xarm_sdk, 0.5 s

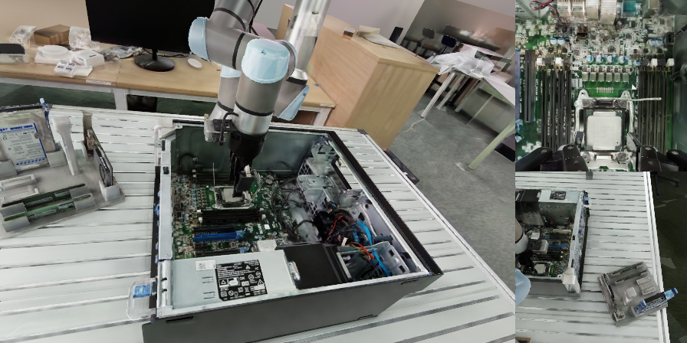R 336 -59 66, 0 0 -100, -100 2 0, 48. Camera 769 -226 506, -69 34 -63, 25 94 23
arm.set_servo_cartesian([335.6, -58.7, 66.1, 179.8, 0.2, -90.9])
arm.set_gripper_position(465)

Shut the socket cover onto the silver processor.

arm.set_servo_cartesian([336.2, -51.9, 110.2, 179.9, 0.2, -90.7])
arm.set_gripper_position(270)
